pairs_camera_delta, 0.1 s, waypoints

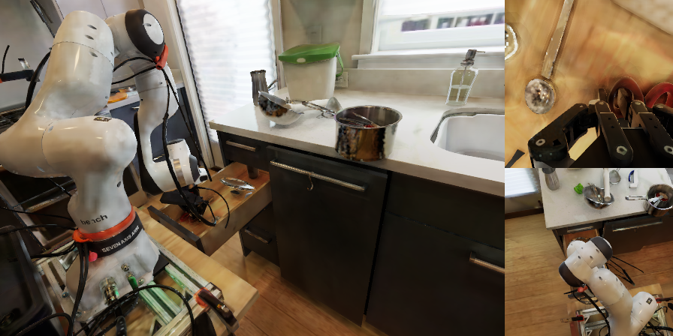R -225 204 1017, 13 86 50, -95 -3 30, 17. Camera 366, -13 -86 -50

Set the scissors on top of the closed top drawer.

position x=+0 y=+0 z=+1 rotation rx=-0.2 ry=+0.1 rz=+0.2 grip=+1
